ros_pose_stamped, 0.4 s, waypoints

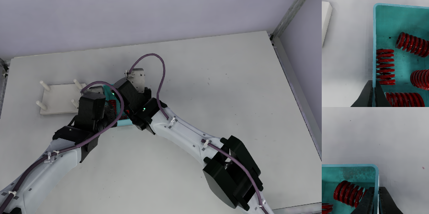R 530 48 60, 73 11 -67, 2 -99 -15, 4. L 464 151 64, 64 -5 -77, 1 -100 8, 3. Camera 151 -3 761, 40 -5 -92, -13 -99 0
right_pose: {position: {x: 0.5301, y: 0.0482, z: 0.0595}, orientation: {x: -0.914, y: 0.021, z: -0.400, w: 0.071}}
right_gripper: {position: 0.0036}
left_pose: {position: {x: 0.4639, y: 0.1510, z: 0.0645}, orientation: {x: 0.940, y: 0.017, z: 0.339, w: 0.034}}
left_gripper: {position: 0.0033}

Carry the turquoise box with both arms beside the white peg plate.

right_pose: {position: {x: 0.5239, y: 0.0352, z: 0.0332}, orientation: {x: -0.925, y: 0.014, z: -0.379, w: 0.034}}
right_gripper: {position: 0.0432}
left_pose: {position: {x: 0.4608, y: 0.1582, z: 0.0338}, orientation: {x: 0.950, y: 0.020, z: 0.312, w: 0.015}}
left_gripper: {position: 0.0427}
